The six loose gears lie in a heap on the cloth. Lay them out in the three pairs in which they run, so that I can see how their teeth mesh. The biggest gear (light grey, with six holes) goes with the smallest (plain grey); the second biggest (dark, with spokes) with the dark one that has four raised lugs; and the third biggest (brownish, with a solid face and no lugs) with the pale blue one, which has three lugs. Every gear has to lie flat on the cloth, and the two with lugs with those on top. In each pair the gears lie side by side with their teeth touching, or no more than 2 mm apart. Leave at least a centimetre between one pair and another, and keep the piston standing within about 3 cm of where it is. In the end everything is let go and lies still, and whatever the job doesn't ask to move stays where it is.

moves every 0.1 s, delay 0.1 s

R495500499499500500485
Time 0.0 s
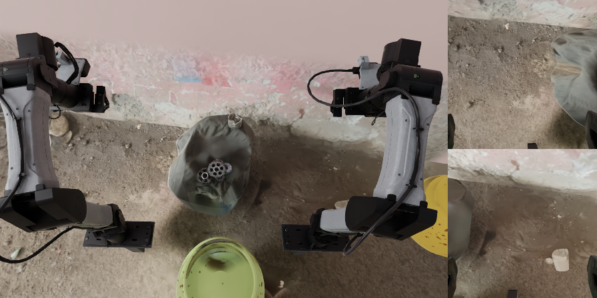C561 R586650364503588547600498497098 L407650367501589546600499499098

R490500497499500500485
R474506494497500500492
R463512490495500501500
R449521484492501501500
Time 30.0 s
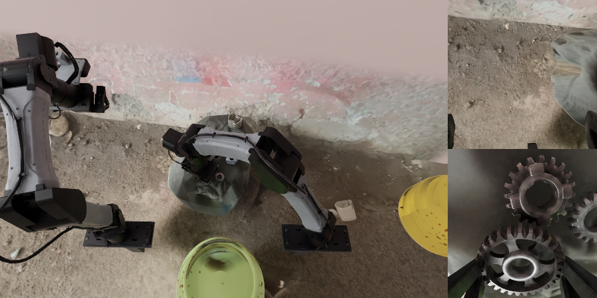C561 R482722344506600502583496445057 L407650367501589546600499499098

R491508495497498504490
R491508495497498504490
R491508495497498504490
R491496495496498504490
R491484495496498504490
R490492495496499504490
R488501495497500504490
R490507496498500504490
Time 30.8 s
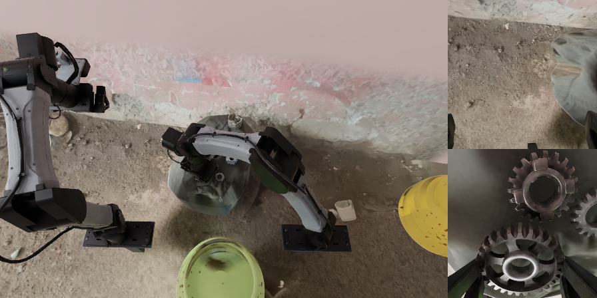C561 R481721344505600501584497445057 L407650367501589546600499499098

R491511496498500504490
R492507496498500503490
R491502496498500503490
R491499496498500504490
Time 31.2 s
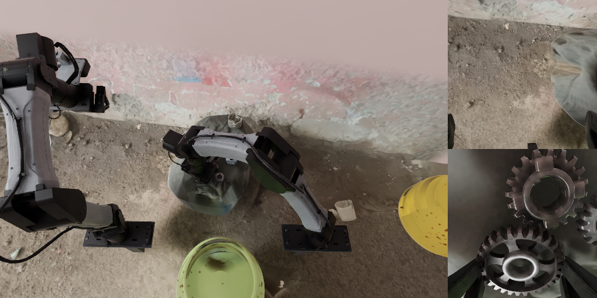C561 R481724343505600501584496445057 L407650367501589546600499499098

R491498496498500504490
R491498496498500504490
R491498496498500504490
R491498496498500504490
R493498497
R497498499
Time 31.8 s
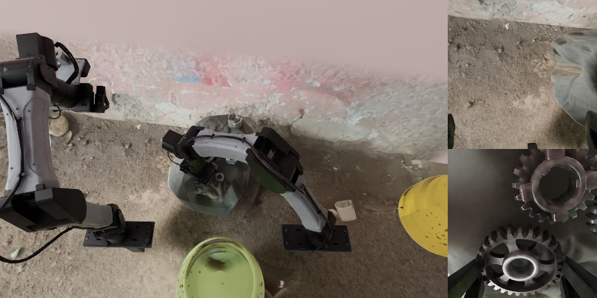C561 R479724343501600499584498446057 L407650367501589546600499499098

R499498500
R500498501
R500498501
R500498502
R500498501
R500498501
hold
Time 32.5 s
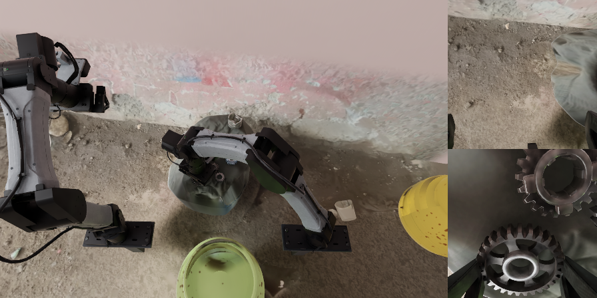C561 R479724342501600499584499445057 L407650367501589546600499499098

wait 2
R504500503500503499490
R507500505500506499490
R510500508500506499490
R511500508501504499490
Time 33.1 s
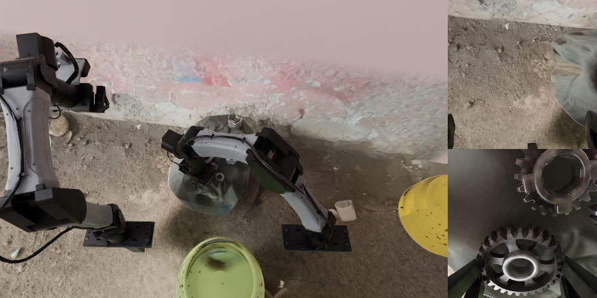C561 R479724343501600498582498443057 L407650367501589546600499499098

R511500508
R509500505
R506499503
R505499502
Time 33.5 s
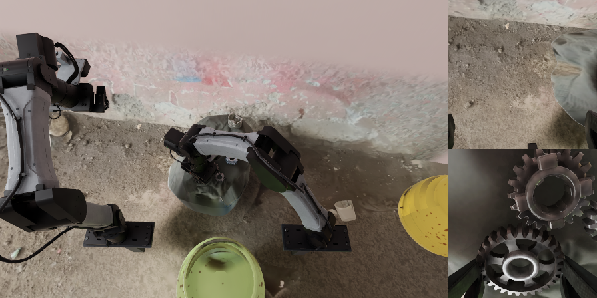C561 R480724344501600498581498442057 L407650367501589546600499499098

R505499502
R505499502
R505499502
R505499502
R504499502
R503499502
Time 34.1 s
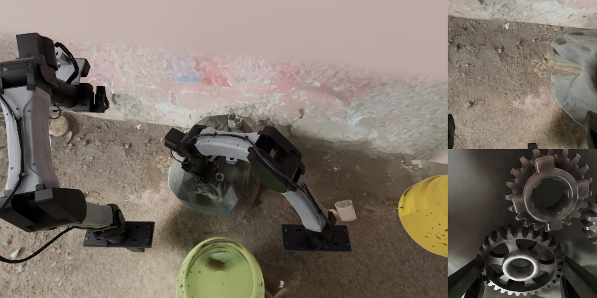C561 R481724344501600499581498441057 L407650367501589546600499499098

R502499501
R502499501
R502499501
R502499501
R502499501
R501499501
R501499500
hold
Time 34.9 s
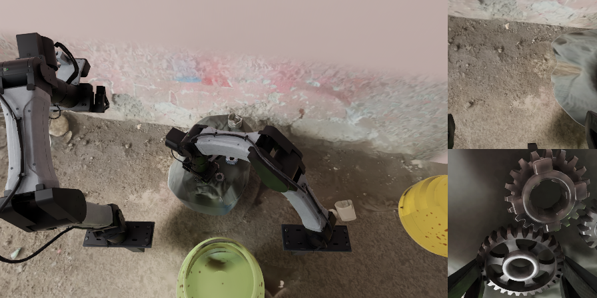C561 R481724345502600499581498441057 L407650367501589546600499499098

hold
hold
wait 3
R499499499499500501514
R499498499499500501514
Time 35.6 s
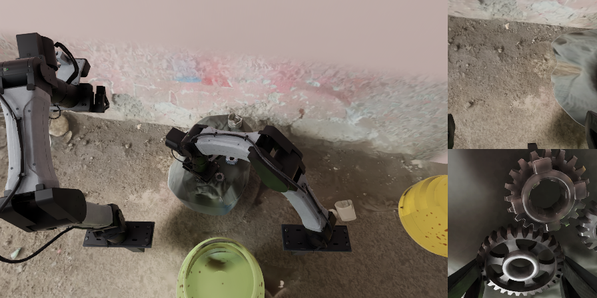C561 R482724345502600499581498441059 L407650367501589546600499499098

R499483499499500501511
R497468499
R496467500500496502486
R495472501501493503486
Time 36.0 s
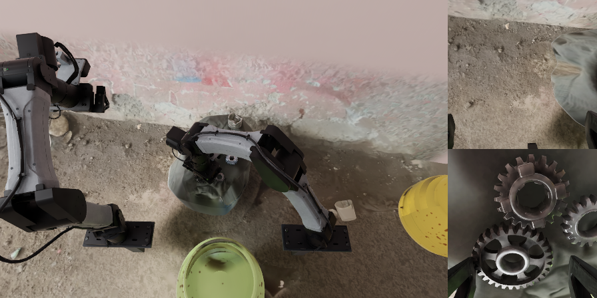C561 R483719344503600499581497441064 L407650367501589546600499499098

R501485499500483502492
R505494499499475501500
R509498499500465501500
R511499499500457501500
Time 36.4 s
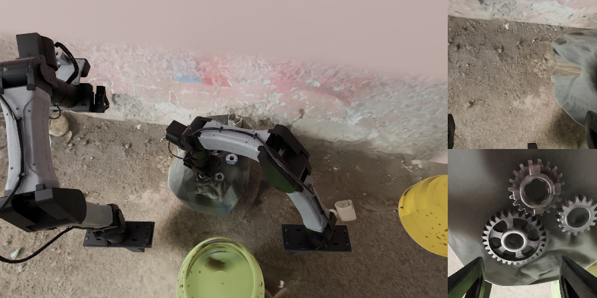C561 R485715344503600499590497458057 L407650367501589546600499499098

R510499499500451502500
R506499501501448503500
R506499502501447504500
R505500502501446504500
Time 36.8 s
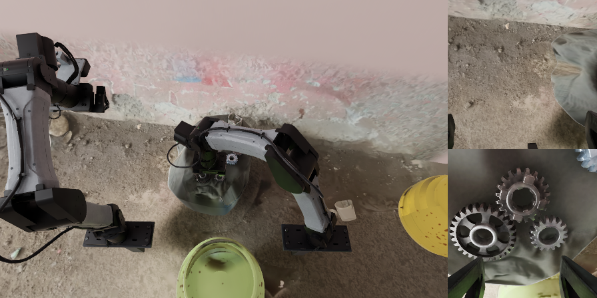C561 R492715343505600499600495503057 L407650367501589546600499499098

R505500503501446504500
R504500503501446504500
R503500503501450505500
R501501502500455505500
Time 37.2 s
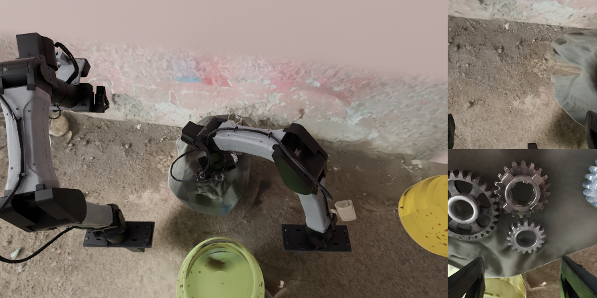C561 R498715343506600500586495550057 L407650367501589546600499499098

R497503503501465505500
R494506503501474505500
R491515502501483505500
R490521502500490505500
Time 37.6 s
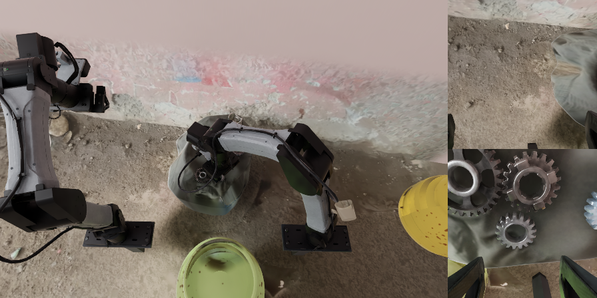C561 R500717343505600500569496573057 L407650367501589546600499499098

R488522503501495505500
R487522504500497505500
R487519503500498504500
R489517502499499503500
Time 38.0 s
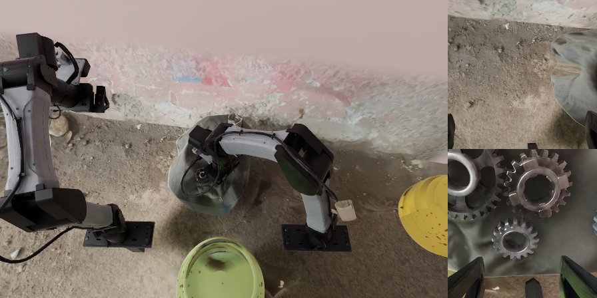C561 R500720343503600502566497575057 L407650367501589546600499499098

R490516501
R492516500
R493515499
R493515499
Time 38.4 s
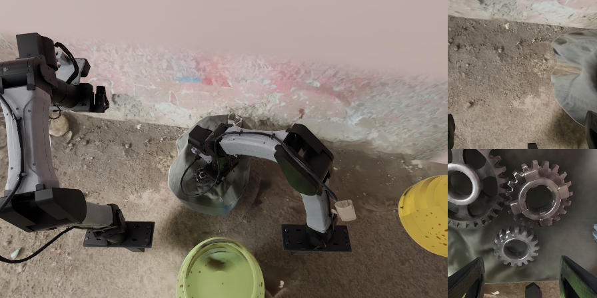C561 R499720344502600503566497575057 L407650367501589546600499499098

R493515499
R494513499
R495506499
R496501499
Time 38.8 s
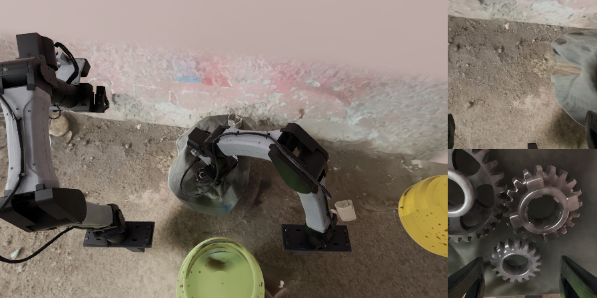C561 R499724344503600502566497575057 L407650367501589546600499499098

R497499499
R498499499
hold
hold
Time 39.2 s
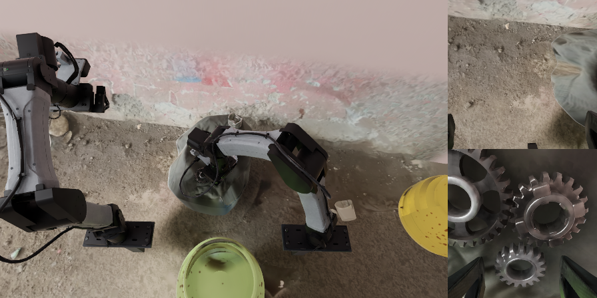C561 R498724344502600501566498575057 L407650367501589546600499499098

hold
R500499500501500500463
R500499500501500500463
R500499500501500500481
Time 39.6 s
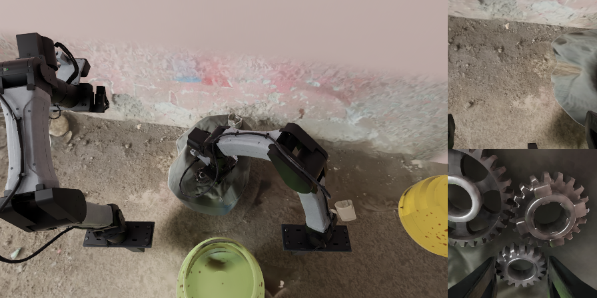C561 R498724344501600501566498575034 L407650367501589546600499499098

R500499500500500500487
R501499500500500500487
R500499500500500500487
R500482501
R500465501
R500463508501495501490
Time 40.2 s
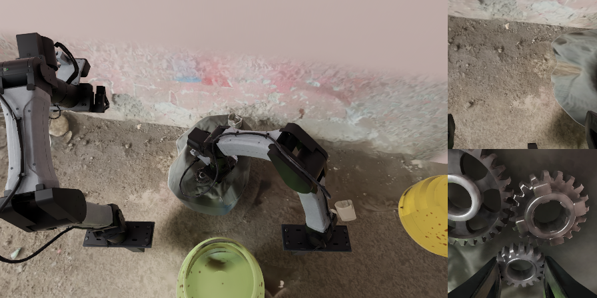C561 R498723344503600500566498575034 L407650367501589546600499499098

R500465514501490502490
R506473532501476501490
R510480547501464500490
R511488561501453500490
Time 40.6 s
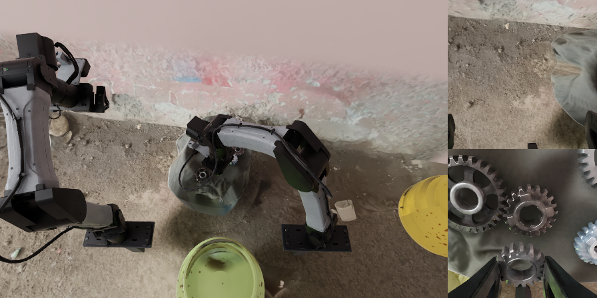C561 R498713353499600503553498585034 L407650367501589546600499499098

R513500564500445497490
R514509560499442495490
R513511556498441495490
R511511540498451496490
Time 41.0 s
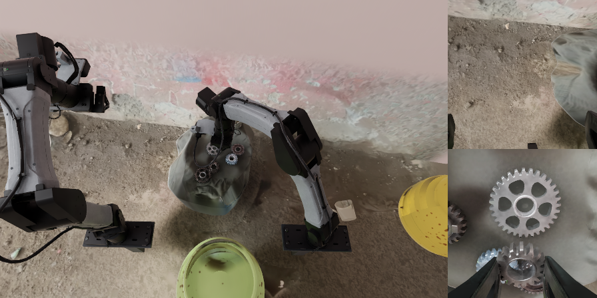C561 R501714377498600504507496600034 L407650367501589546600499499098

R509511526498462497490
R508515508497475497490
R503519500498484498490
R501520498498491498490
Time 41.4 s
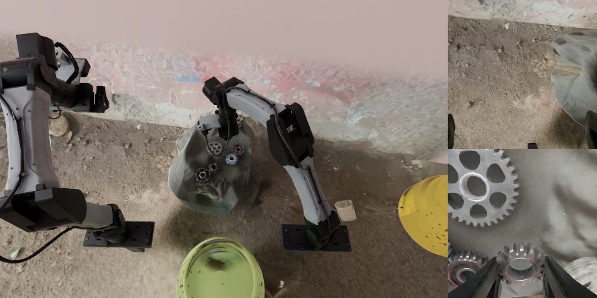C561 R504718384499600503478497598034 L407650367501589546600499499098

R501521498498495499490
R501517498498497499490
R501513497
R501509497
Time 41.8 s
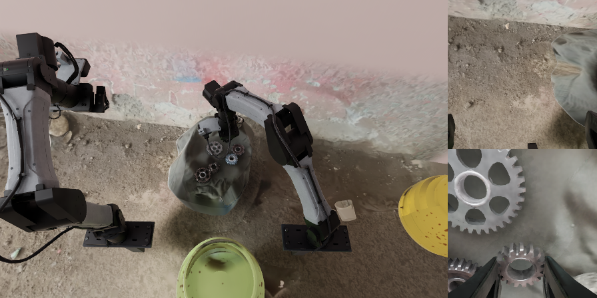C561 R504721384499600503475497597034 L407650367501589546600499499098

R501508497
R501507497
R501505497
R500502498
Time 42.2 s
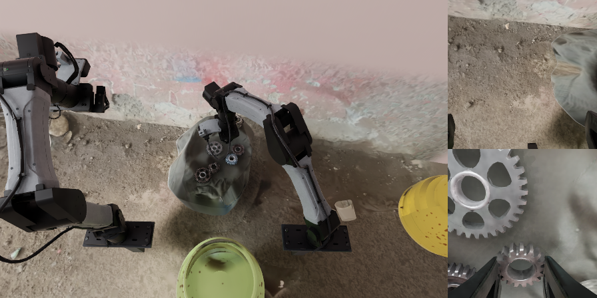C561 R504723384500600502474498597034 L407650367501589546600499499098

hold
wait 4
R496499496500495500490
R493500494500490500490
R491499492500491500490
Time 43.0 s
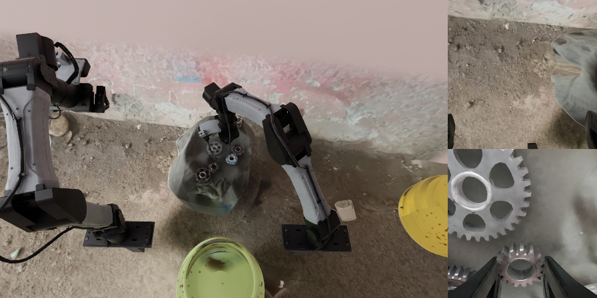C561 R503724384499600501471499596034 L407650367501589546600499499098

R490499490500494500490
R493499493
R497499496
R499499498
